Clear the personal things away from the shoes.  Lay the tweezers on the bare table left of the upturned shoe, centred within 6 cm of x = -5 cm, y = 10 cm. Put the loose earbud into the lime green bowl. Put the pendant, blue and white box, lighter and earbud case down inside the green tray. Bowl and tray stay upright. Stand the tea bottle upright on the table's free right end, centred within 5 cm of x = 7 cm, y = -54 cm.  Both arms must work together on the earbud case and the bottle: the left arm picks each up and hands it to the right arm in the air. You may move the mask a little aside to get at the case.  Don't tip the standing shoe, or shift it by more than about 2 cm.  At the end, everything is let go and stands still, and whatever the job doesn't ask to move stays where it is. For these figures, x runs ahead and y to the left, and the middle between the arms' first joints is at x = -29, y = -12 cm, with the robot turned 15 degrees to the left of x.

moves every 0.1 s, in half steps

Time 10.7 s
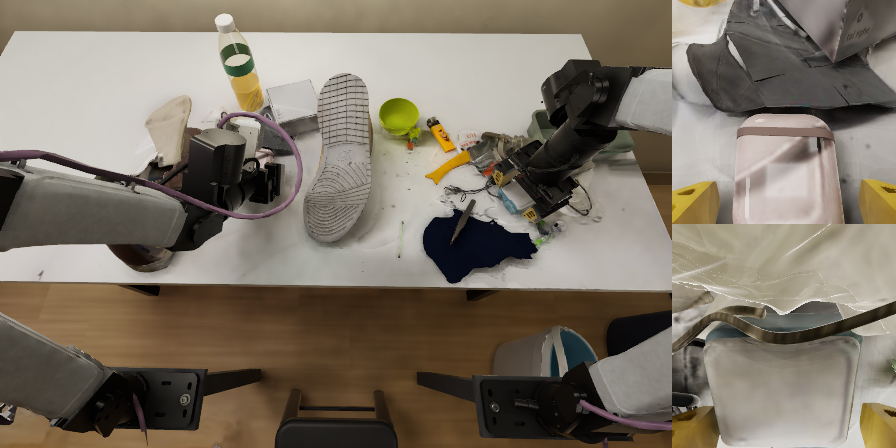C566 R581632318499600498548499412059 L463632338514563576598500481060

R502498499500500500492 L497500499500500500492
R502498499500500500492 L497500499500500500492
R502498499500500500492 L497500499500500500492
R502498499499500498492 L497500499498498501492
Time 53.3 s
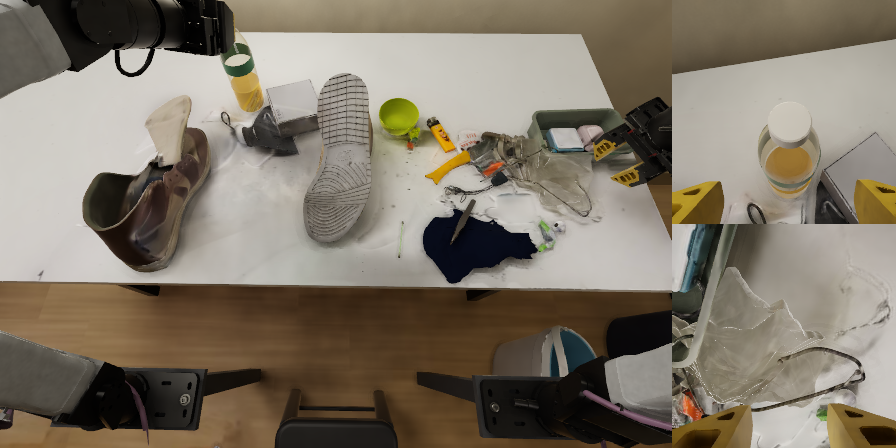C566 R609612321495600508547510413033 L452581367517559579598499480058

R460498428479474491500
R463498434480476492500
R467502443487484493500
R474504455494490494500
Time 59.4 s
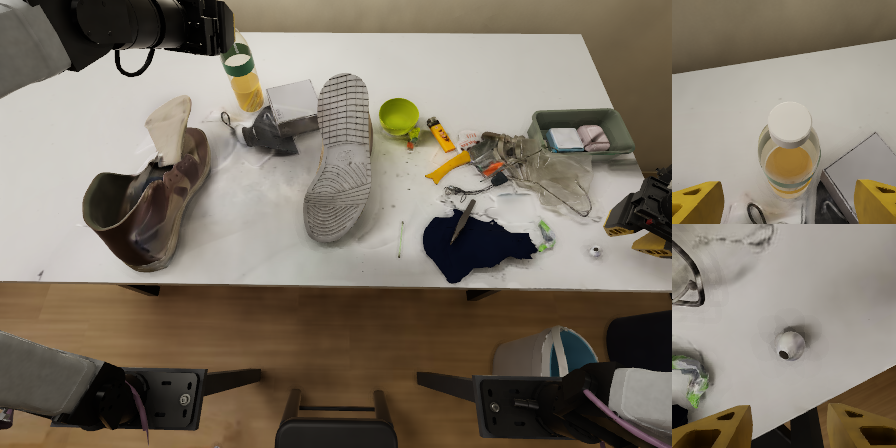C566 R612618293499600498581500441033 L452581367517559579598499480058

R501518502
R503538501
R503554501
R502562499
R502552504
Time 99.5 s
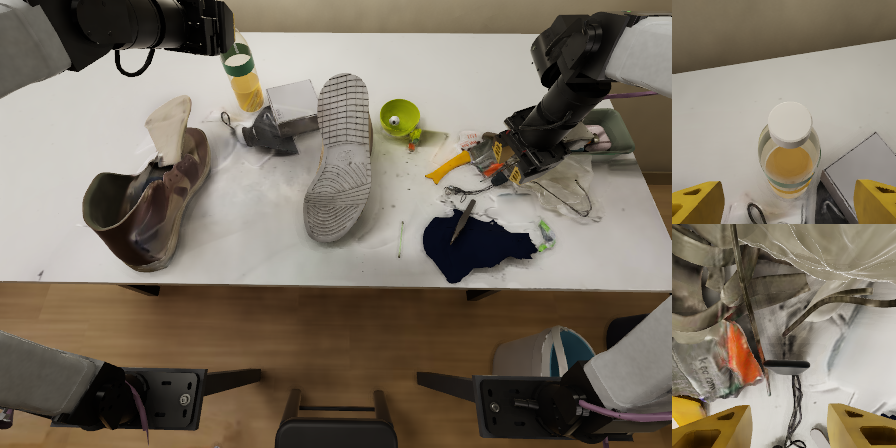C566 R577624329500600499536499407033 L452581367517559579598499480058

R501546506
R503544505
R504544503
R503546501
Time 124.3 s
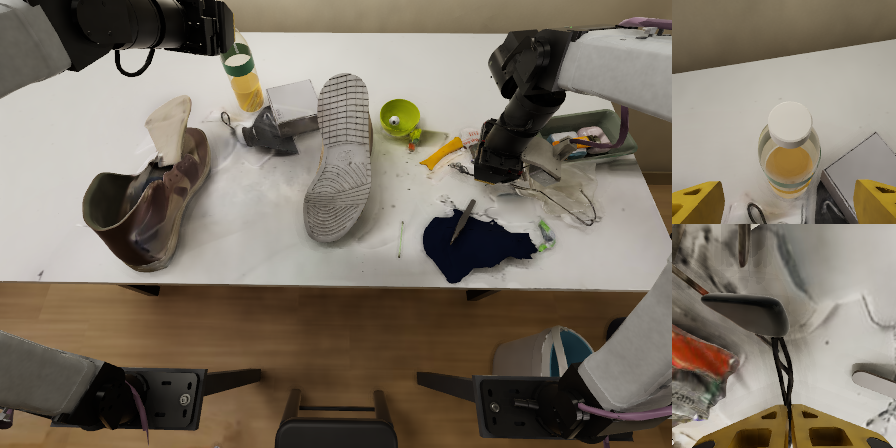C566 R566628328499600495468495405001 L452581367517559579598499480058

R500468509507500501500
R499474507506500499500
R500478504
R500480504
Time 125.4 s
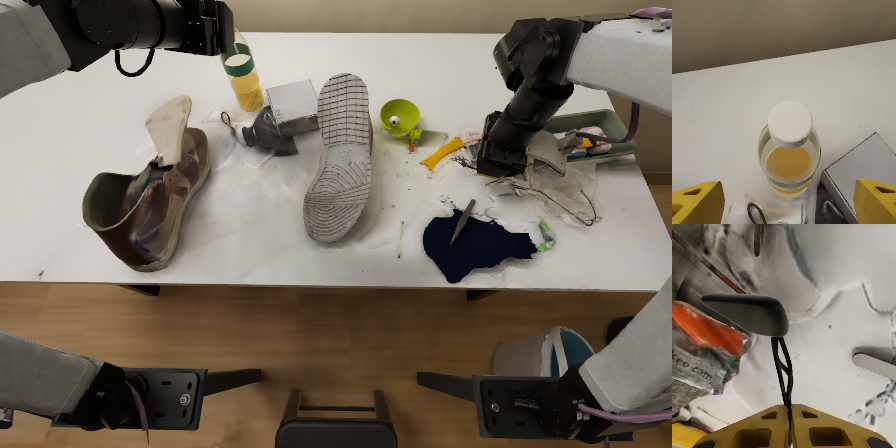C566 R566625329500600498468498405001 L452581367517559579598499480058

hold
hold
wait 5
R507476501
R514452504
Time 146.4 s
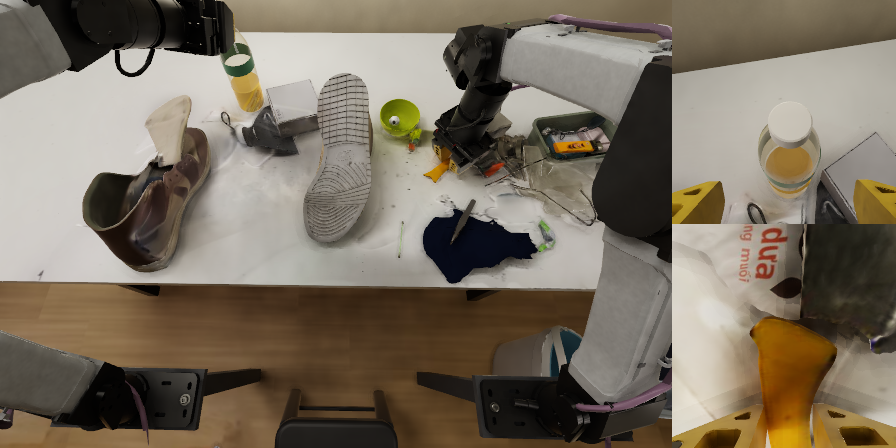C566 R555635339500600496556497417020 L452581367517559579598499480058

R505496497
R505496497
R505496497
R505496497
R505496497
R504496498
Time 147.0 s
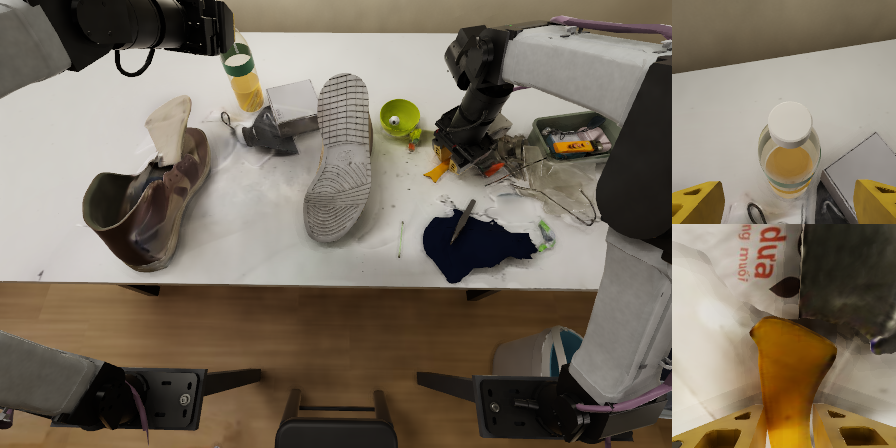C566 R555635339499600497556498417020 L452581367517559579598499480058

R504496498
R504496498
R504496498
R504496498
R504496498
R504496498
R503496496
R504496498502500499514
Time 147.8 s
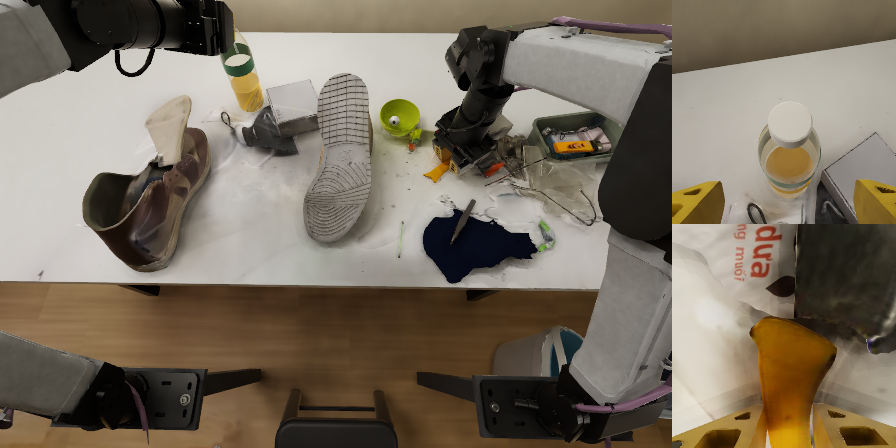C566 R555635338499600498555498417022 L452581367517559579598499480058

R504496498502500499510
R501496502502500499506
R498496505
R498496505
R498496505
R498466505
R498436505
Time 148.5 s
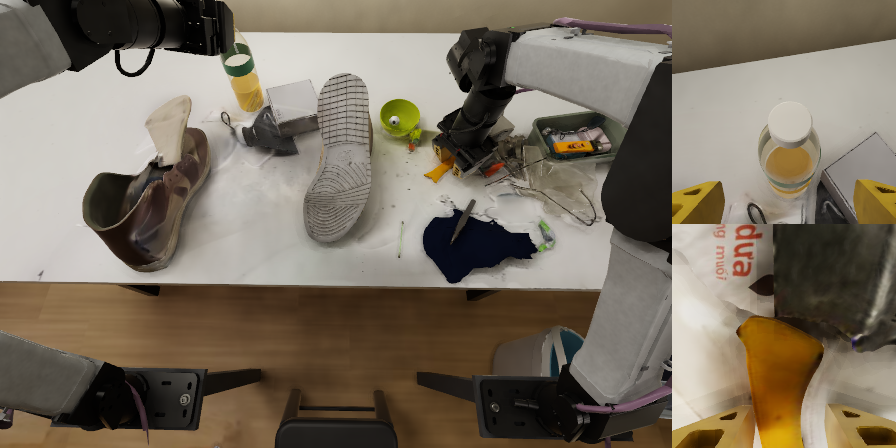C566 R556635337500600497555498416031 L452581367517559579598499480058

R506414503
R513400502
R540418486504510500495
R563442473502522499495
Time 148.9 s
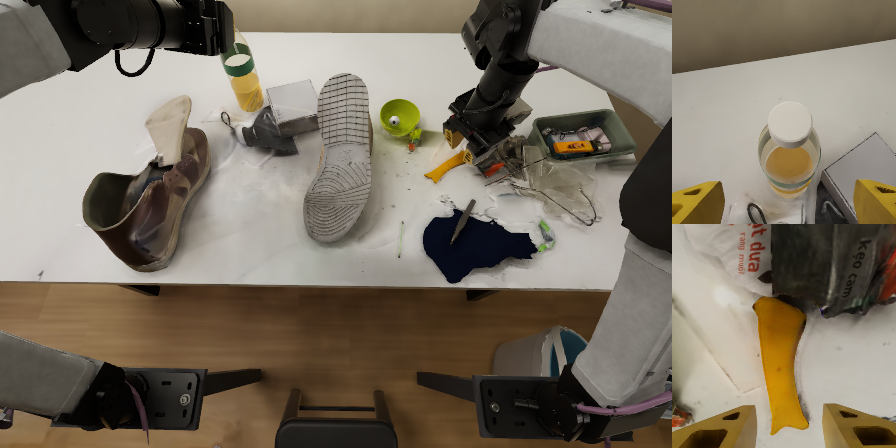C566 R559623337499600499552499415027 L452581367517559579598499480058

R573464466499528498500
R569482468497528499494
R552490475499522498495
R540490481502518499500
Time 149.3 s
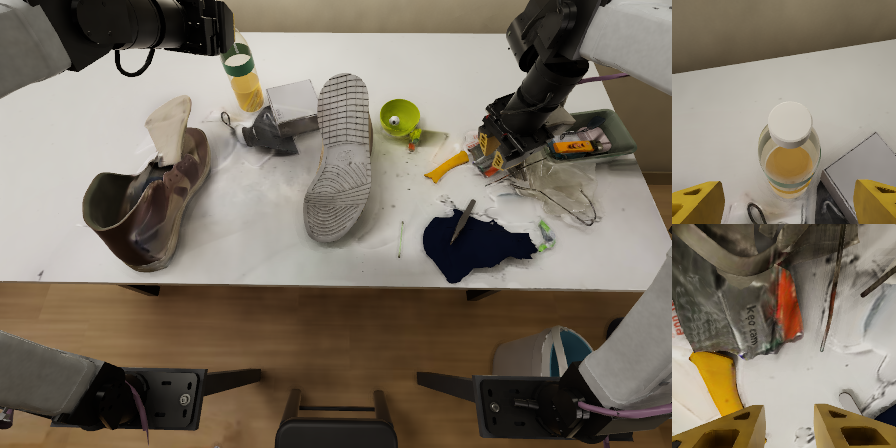C566 R570621332499600496539497408021 L452581367517559579598499480058

R531488490504514500500
R526486498506512499500
R522488502506510499500
R517490502506508499500
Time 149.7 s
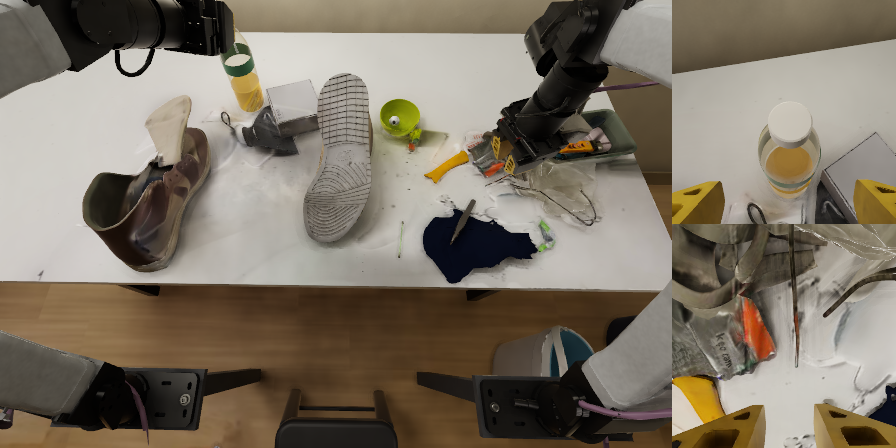C566 R574621330499600496533496406021 L452581367517559579598499480058

R516490501506506499500
R516490501506506499500
R517488502506506499500
R514488504506504499500
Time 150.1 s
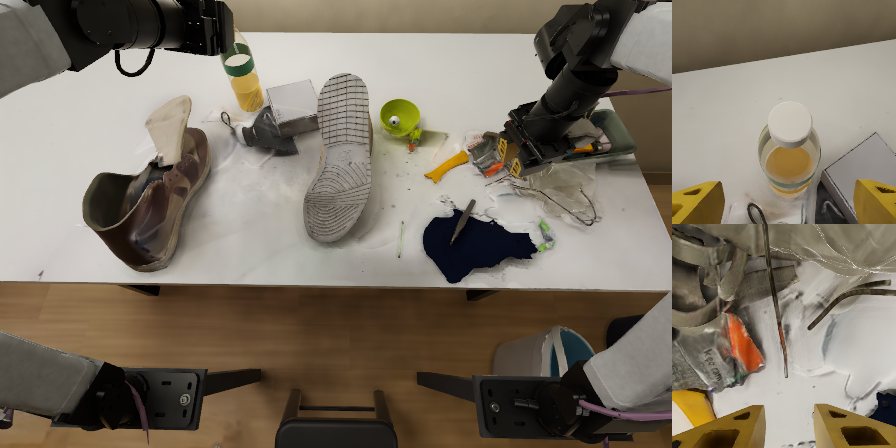C566 R577621328499600496529497404021 L452581367517559579598499480058

R508488507
R504488507
R502488508
R500488509
R502488508
R499490507
R501490506
R501490506
R501492506
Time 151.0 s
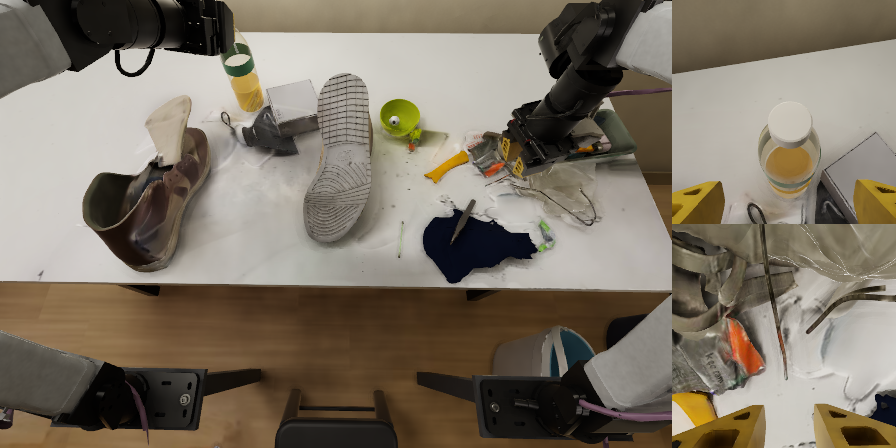C566 R577620328499600497529497404021 L452581367517559579598499480058

R501492506
R501492506
R501494506
R501492506
R501492506
R501492506
R501492506
R501492506
R501494506
R501494506
R500494504
R500494504
R500496504
R500496504
R500496504
R500498504
R497520504502496499495
R497540504502492499495
R496550502500490500500
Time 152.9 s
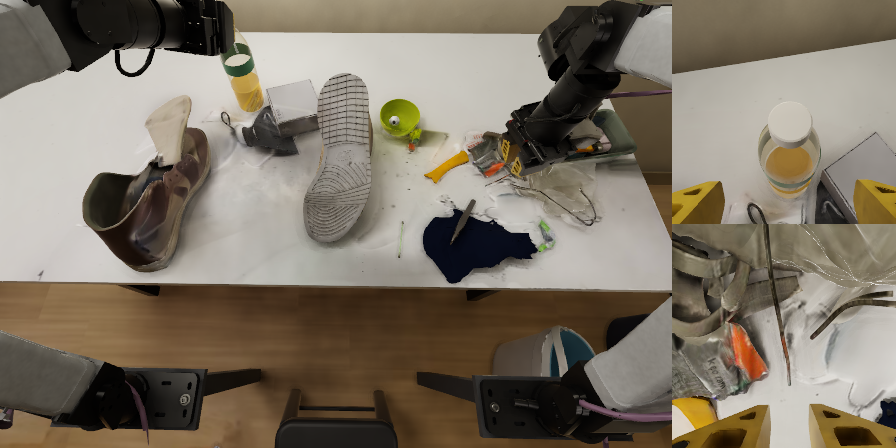C566 R578622329499600498529499404017 L452581367517559579598499480058

R495552503500488500500
R494548506500486500500
R495548503498484501500
R494546501496486500500
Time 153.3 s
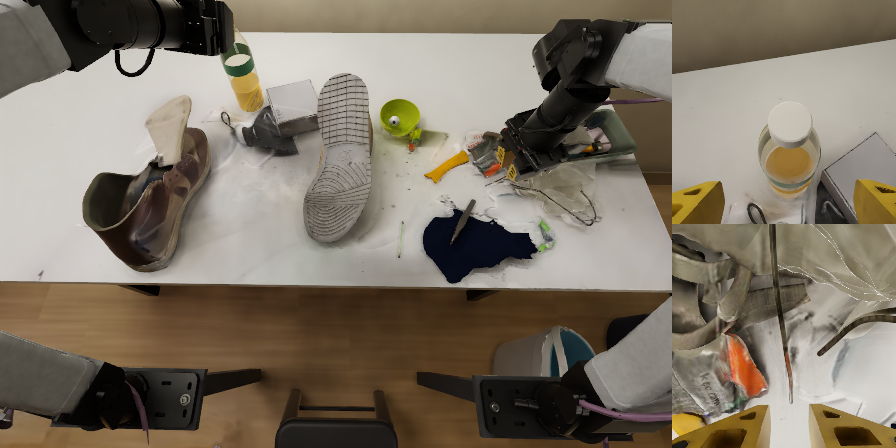C566 R578626329499600500532501405017 L452581367517559579598499480058

R494546501496488500500
R494548497494490501500
R493550495493492499500
R493544495493492499500
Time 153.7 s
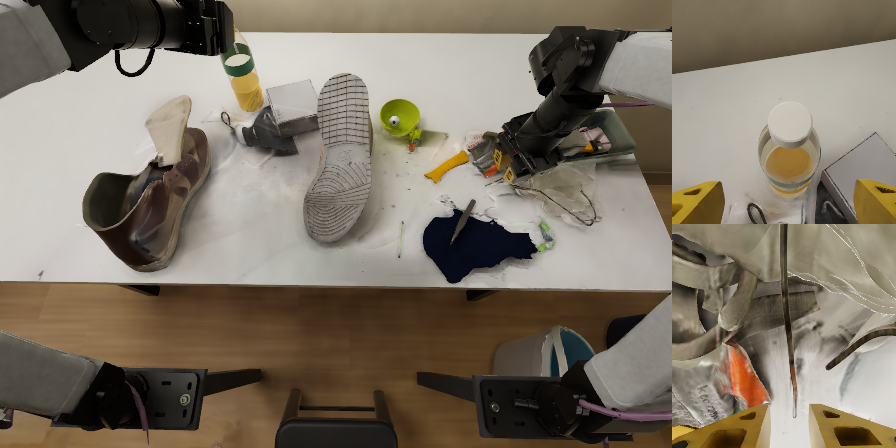C566 R578628330499600502534502406017 L452581367517559579598499480058

R493542495493494499500
R494542494493494499500
R495540491491494500500
R495536491491494500500
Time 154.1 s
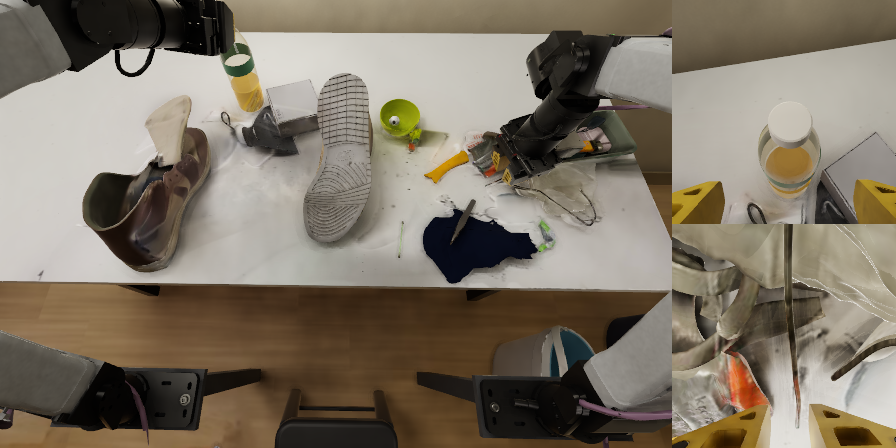C566 R578630330500600502534502406017 L452581367517559579598499480058

R495532491491494500500
R494530492491494500500
R494530492491494500500
R494530492491494500500
R495530491491494500500
R495530491491494500500
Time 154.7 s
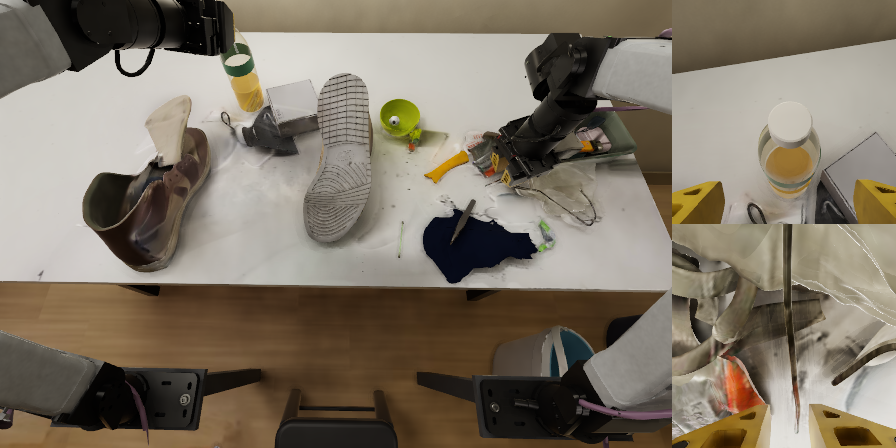C566 R578631330500600501534501406017 L452581367517559579598499480058

R495526491494494501500
R494518494496496500500
R494516494496496500500
R495514496496496500500
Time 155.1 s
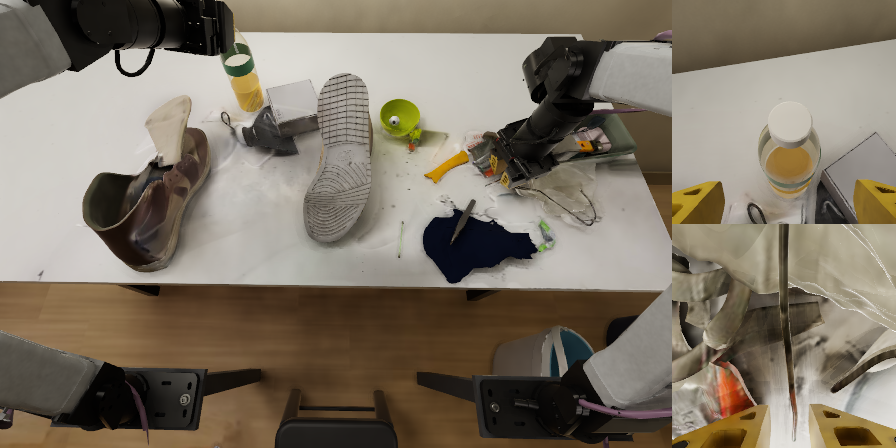C566 R578632330500600500535500406017 L452581367517559579598499480058

R495516496496496500500
R495514496496496500500
R495514496496496500500
R495514496496496500500
R495514496
R495514496496496500500
R495514496
R495510496
R496506497
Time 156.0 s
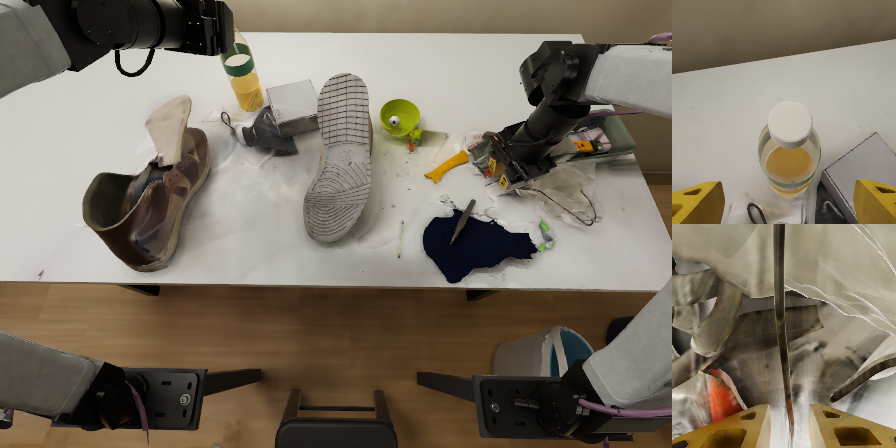C566 R578634329500600499535499406017 L452581367517559579598499480058

R497502499
R495502498
R496502497
R496502497
R496502497
R497502499
R496502497
R497502499
R497502499
R497502499
R497502499500500500495
R497502499500500500495
R497502499500500500494
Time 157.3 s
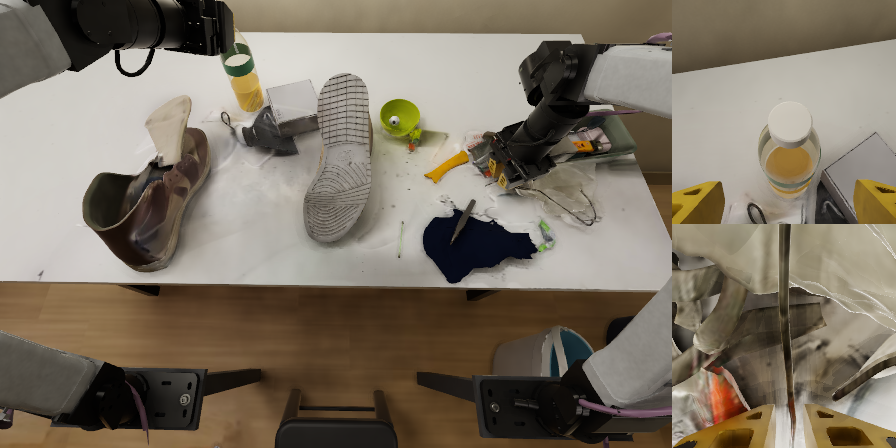C566 R577634329500600499536499407011 L452581367517559579598499480058

R499502498498500501495
R499502498498500501495
R499502498498500501495
hold
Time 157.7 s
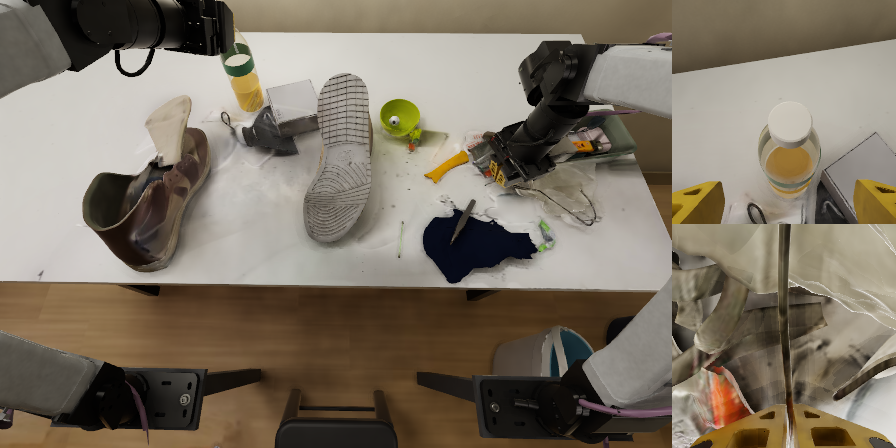C566 R577634329500600499536499407003 L452581367517559579598499480058

hold
hold
hold
R499502498500500500506
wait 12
R498492501497502506500
R496482505495504512500
R494478510493504513500
R491474516494504514500
R492478523498504513500
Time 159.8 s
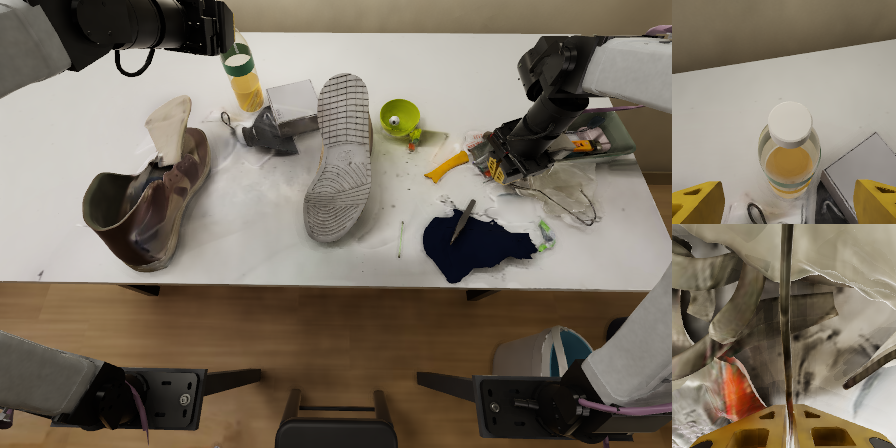C566 R576633330496600496536497407003 L452581367517559579598499480058

R494480523498506510500
R496484522499506507500
R497486524501506506500
R495486525501506506500
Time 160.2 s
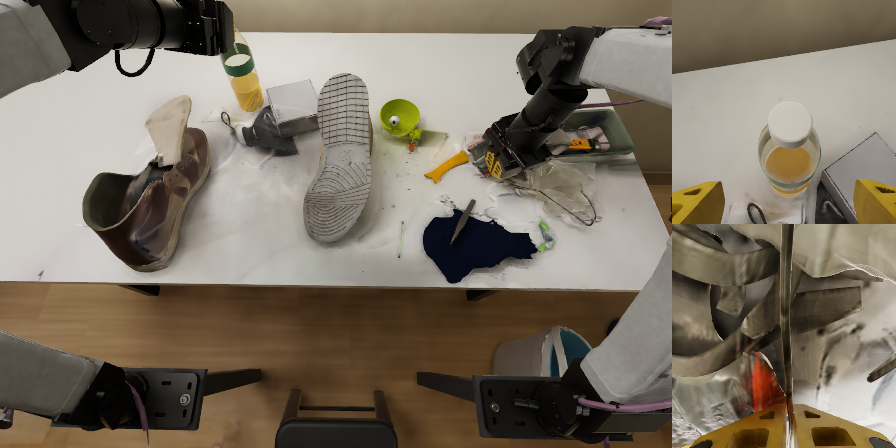C566 R575632332495600494536497407003 L452581367517559579598499480058

R494486528501506506500
R495488525503504505500
R499488519503504505500
R500488513502504504500
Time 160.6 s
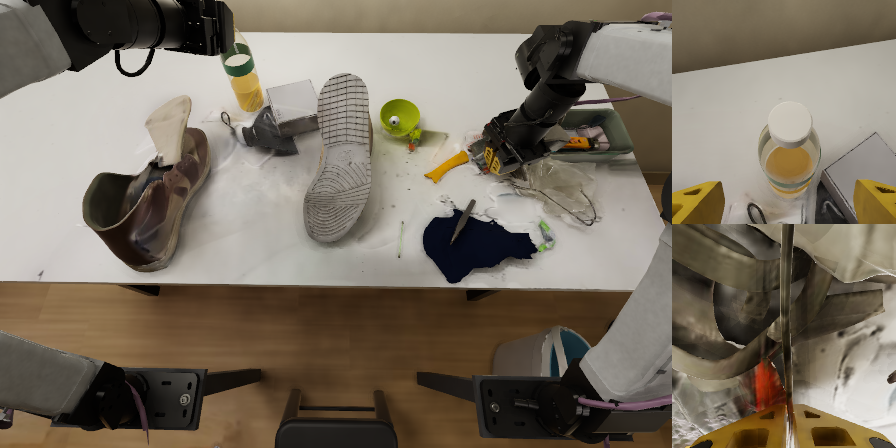C566 R575632334494600494535497406003 L452581367517559579598499480058

R500488513502504504500
R499488512502504504500
R499488512503504505500
R499488512503504505500
R499488512503504505500
R499488512
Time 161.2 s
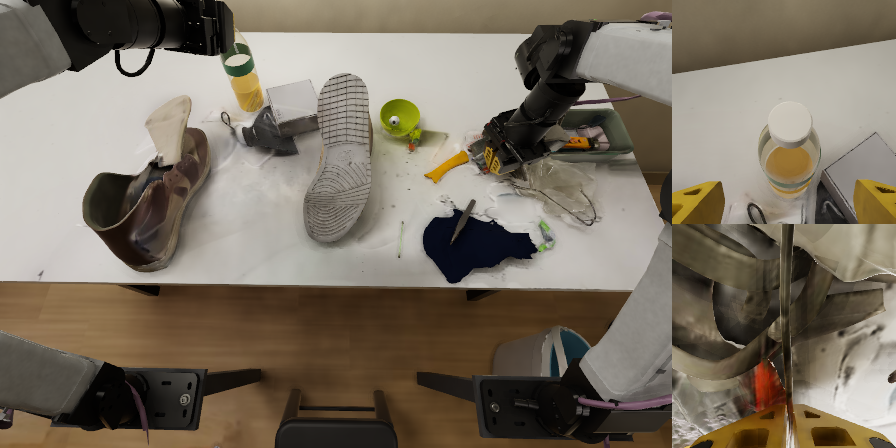C566 R575632334494600494535497406003 L452581367517559579598499480058

R499488512
R499488512
R502490508
R505494504
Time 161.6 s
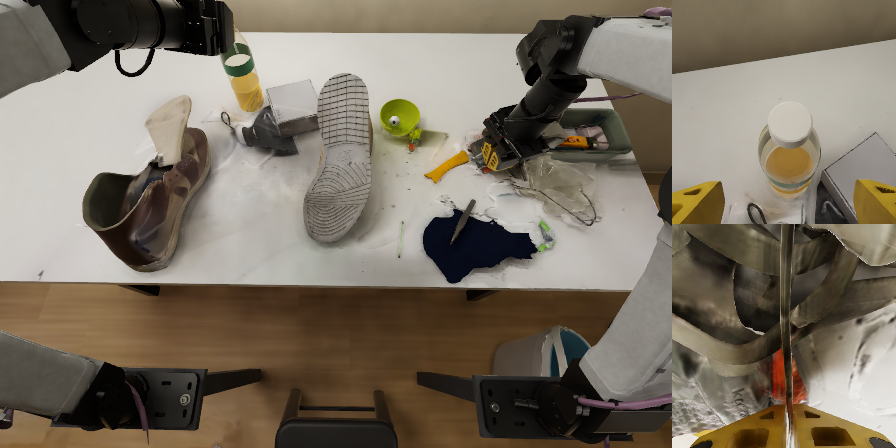C566 R573631336490599495534499406003 L452581367517559579598499480058

R507496501
R507496501
R507496501
R507496501
R507496501
R507496501
R507496501
R507498501
R507498501
R506498499
R504498500501500497514
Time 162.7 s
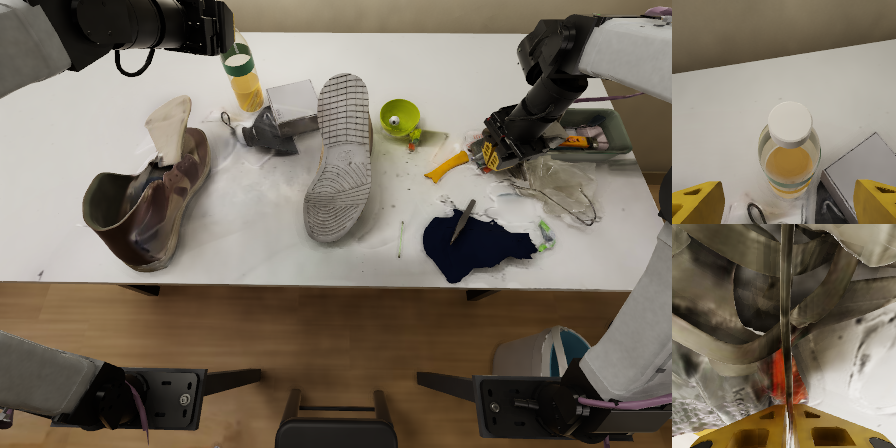C566 R573631336490599495534499406005 L452581367517559579598499480058

R504498500501500497511
R504498500501500497506
R504498500
R504498500
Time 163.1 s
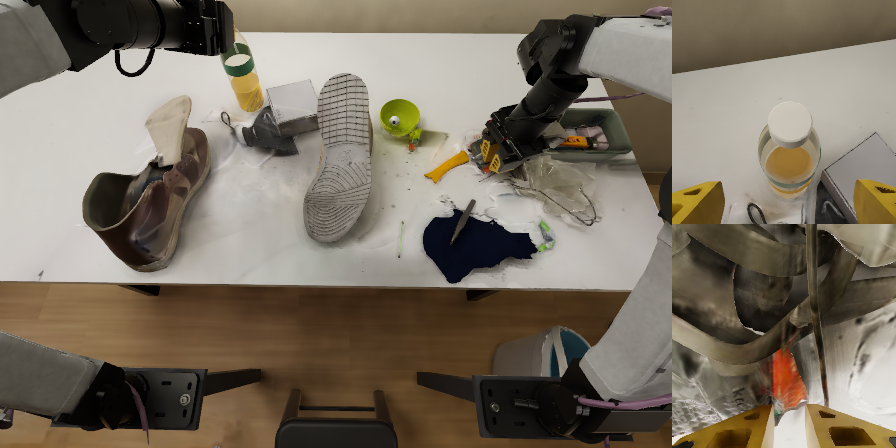C566 R573631336490599495534499406013 L452581367517559579598499480058

R504498500
R504474500
R504452500
R509444495501508497500
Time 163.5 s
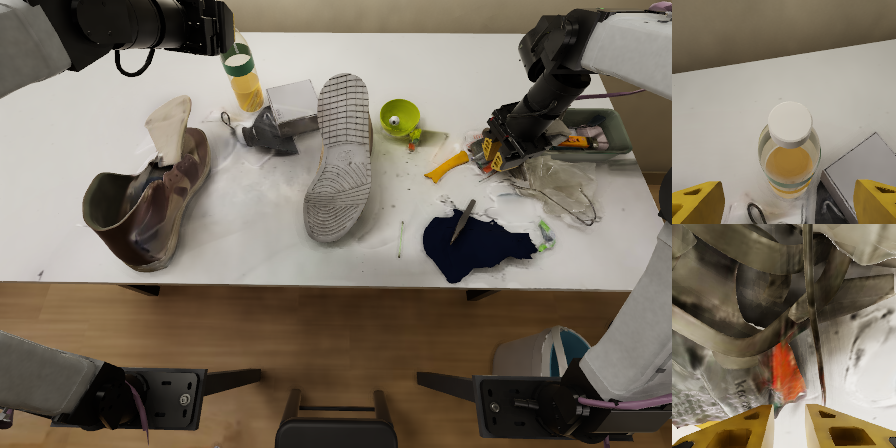C566 R574629336491599495534498406013 L452581367517559579598499480058

R513444491501516497500
R517456482500530496500
R521458480502542495500
R524464481505550493500
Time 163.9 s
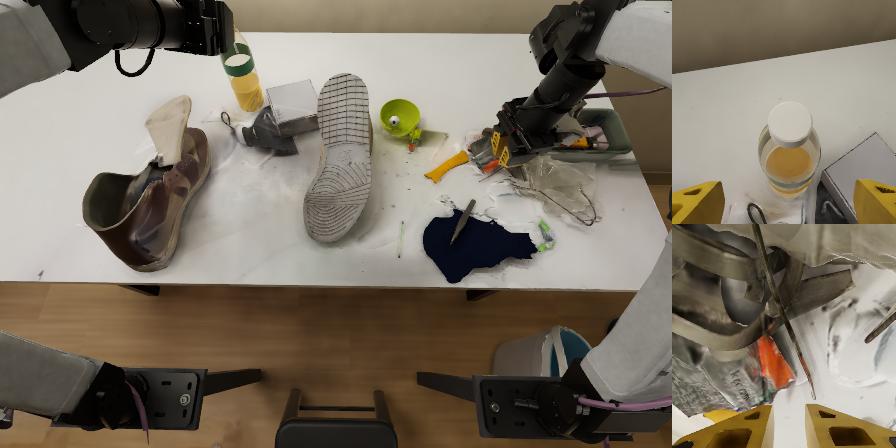C566 R576625335492600495521497402013 L452581367517559579598499480058

R524474476502556492500
R525482478502558492500
R526484481504558491500
R526484481506558490500
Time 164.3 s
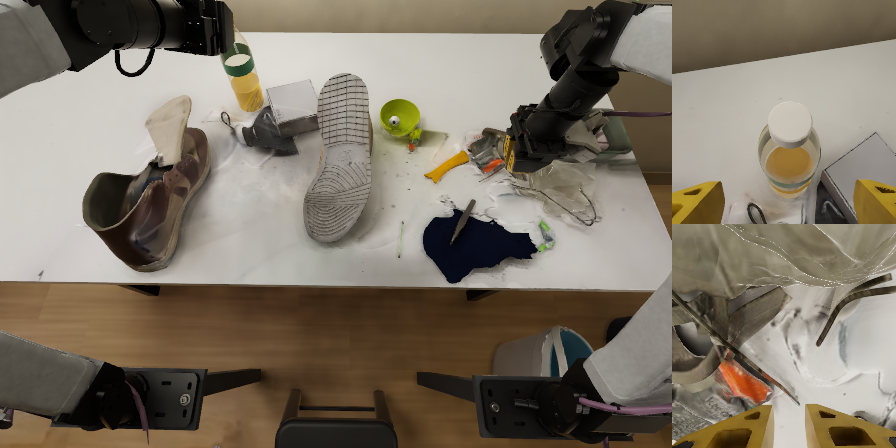C566 R579624330494600494494494400013 L452581367517559579598499480058

R527482483506558490500
R527482486508560489505
R527482486506560490505
R521502489507544492500
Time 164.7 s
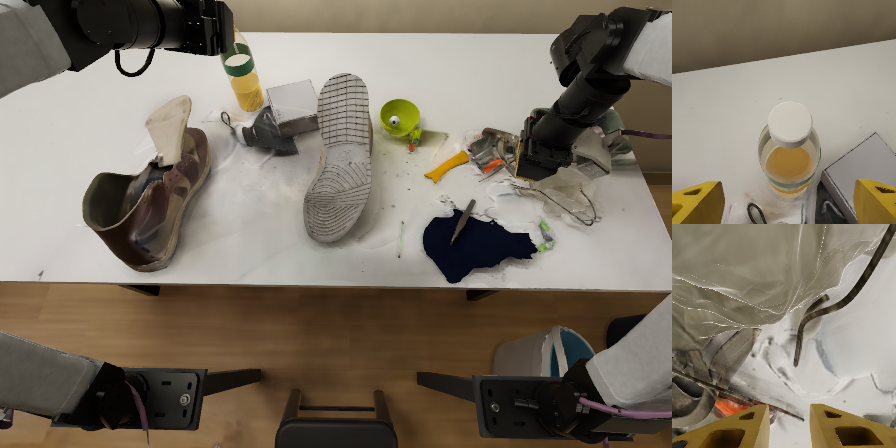C566 R582624328497600495467495406018 L452581367517559579598499480058

R513516495506526494500
R508524498507514496500
R505522504508506498500
R506520506508504498500
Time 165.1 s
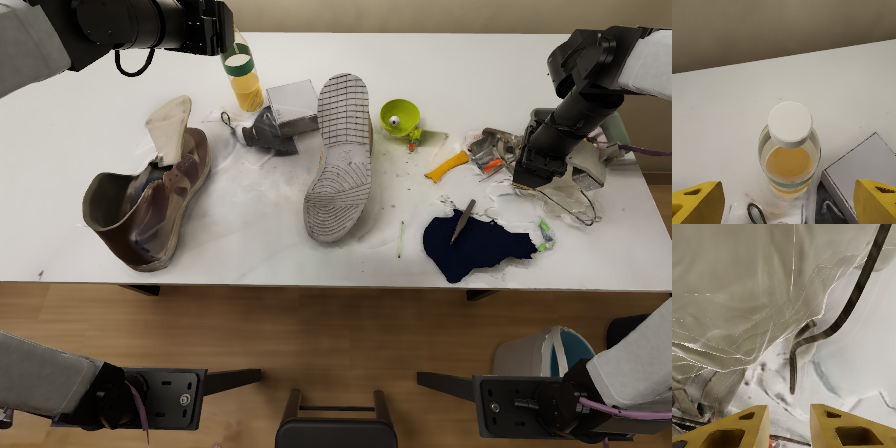C566 R583628327498600496460496408018 L452581367517559579598499480058

R506516506505502497500
R505514504
R504516500
R504522495
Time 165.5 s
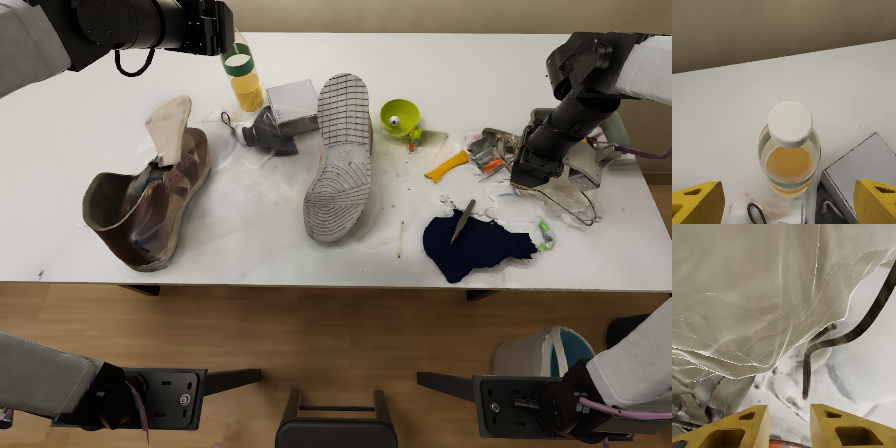C566 R583629328499600499460498409018 L452581367517559579598499480058

R503522494
R504522495
R504520495
R503518494
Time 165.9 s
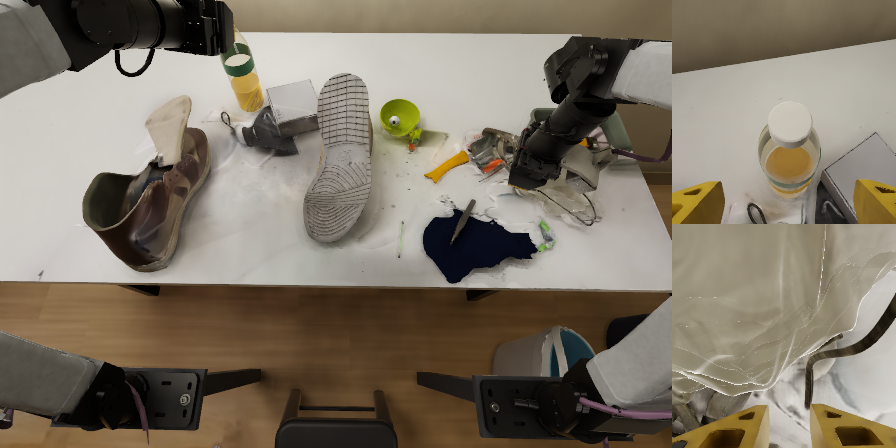C566 R583631328499600500460499409018 L452581367517559579598499480058

R503516494
R503514494
R503512494
R502512492
R502512492
R502512492
R502512492
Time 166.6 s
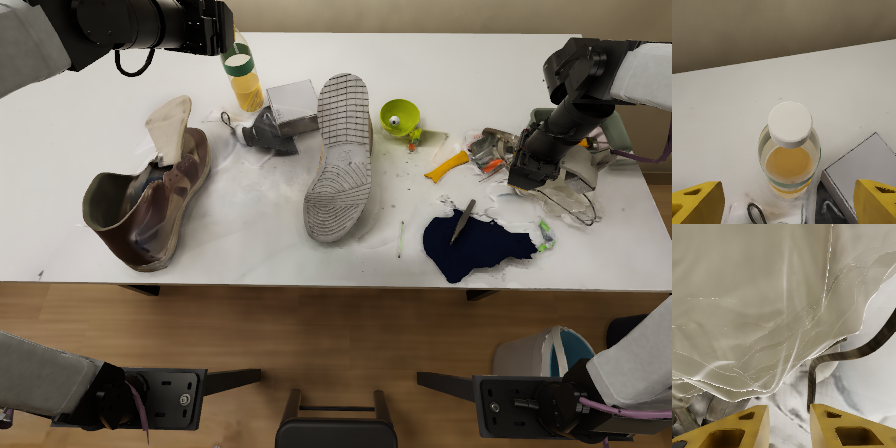C566 R583632328499600500460499409018 L452581367517559579598499480058

R504512491
R502510492
R503506496
R502502499
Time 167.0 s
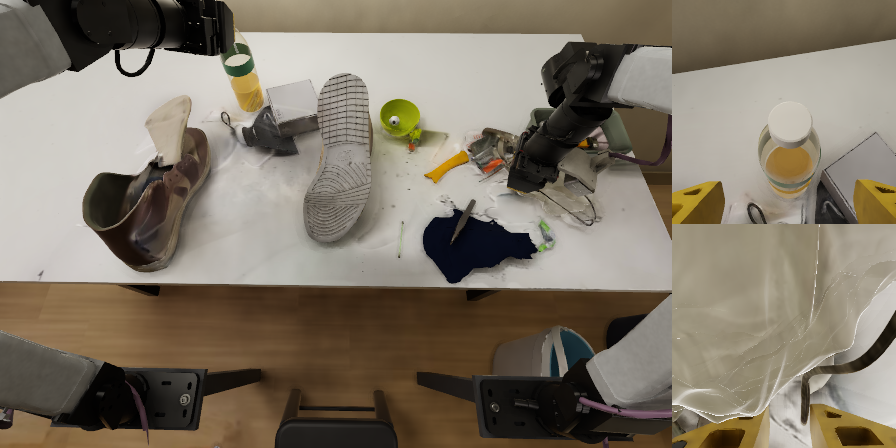C566 R583633327499600499459498409018 L452581367517559579598499480058

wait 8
R502502499500500500495
R500502500500500500495
R502500499500500500493
R502500499500500500494
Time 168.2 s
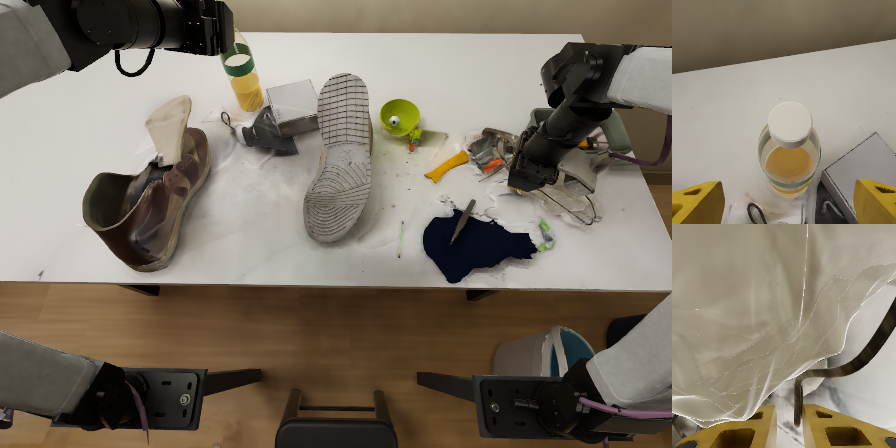C566 R583633327499600498459498409009 L452581367517559579598499480058

R500500500500500500495
R500500500500500500495
hold
hold
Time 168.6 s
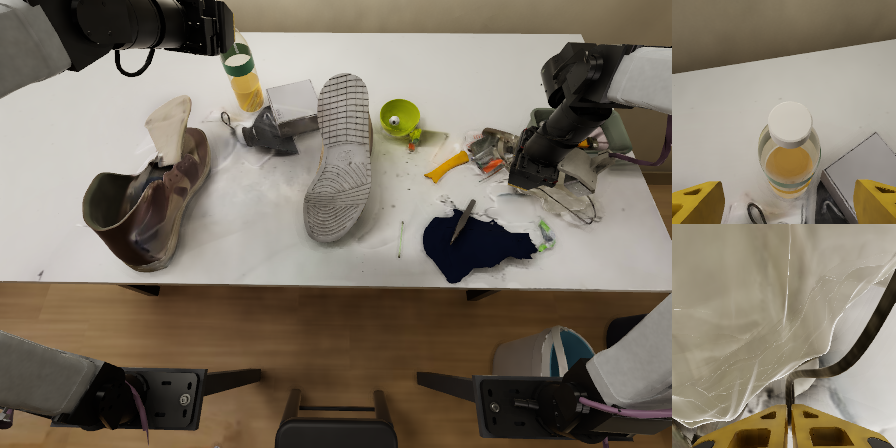C566 R584633327500600498459498409002 L452581367517559579598499480058

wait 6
R498500505
R498500510
R498500513
R496498518
R493498522
R492498520
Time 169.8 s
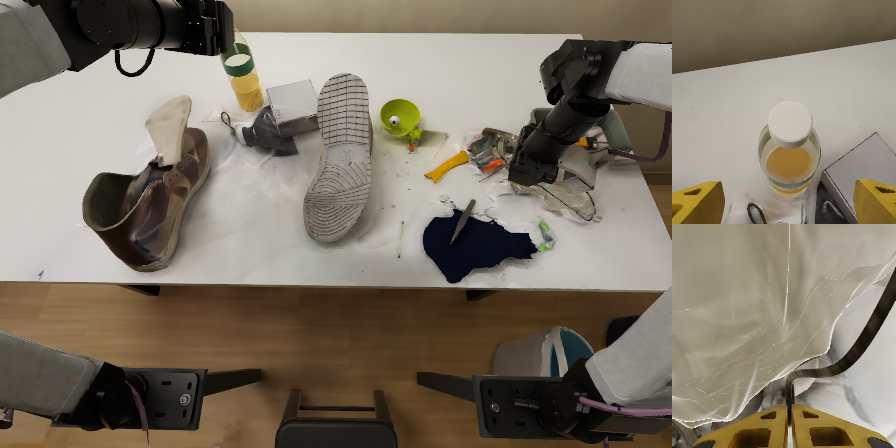C566 R584633329500600498458498409002 L452581367517559579598499480058

R492498515
R493498508
R492498506
R492498506
R492498506
R492498506
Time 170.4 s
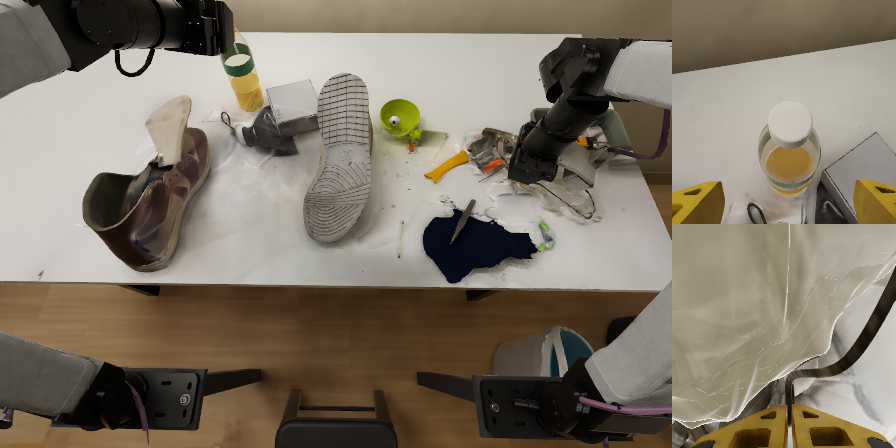C566 R584633330500600498458498409002 L452581367517559579598499480058

R494496506
R494498506
R495498503
R495498503
R495498503
R495498503
R494498501
R494498501
R494498501
R494498501
R494498501
R494498501501500502510
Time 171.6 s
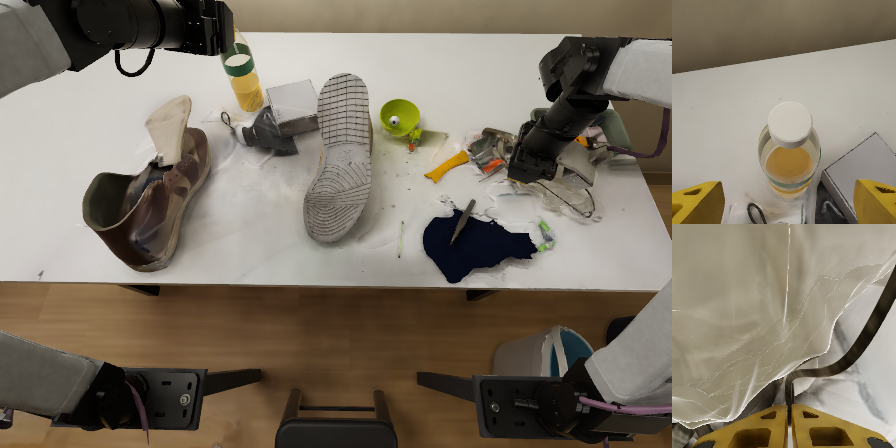C566 R584633331500600498458498409002 L452581367517559579598499480058

R494498501501500502510
R496498502501500502508
hold
hold
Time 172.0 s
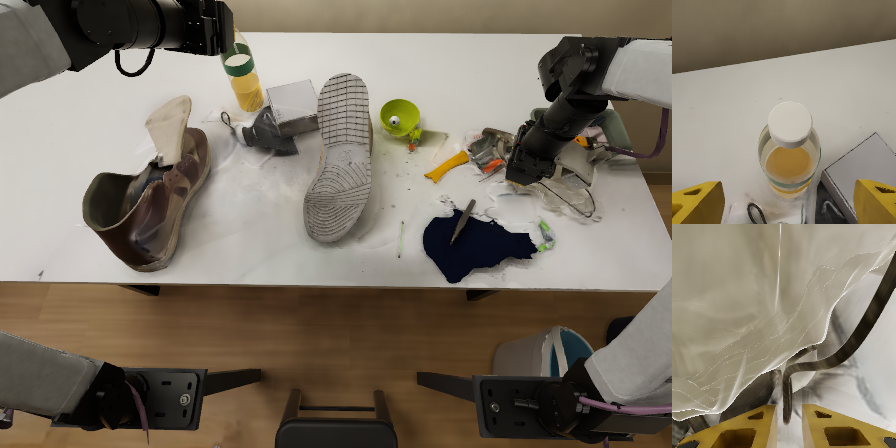C566 R583633331499600498459498409011 L452581367517559579598499480058

hold
R499472503
R496444505
R492422502
R489412497
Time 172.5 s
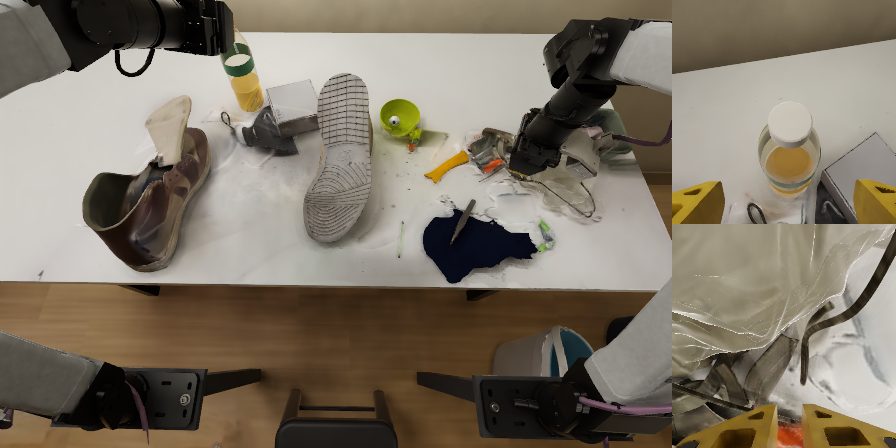C566 R583627333499600499459499409011 L452581367517559579598499480058

R483422482497492499500
R480432475497484499500
R477448469499468498500
R478458471501456497500
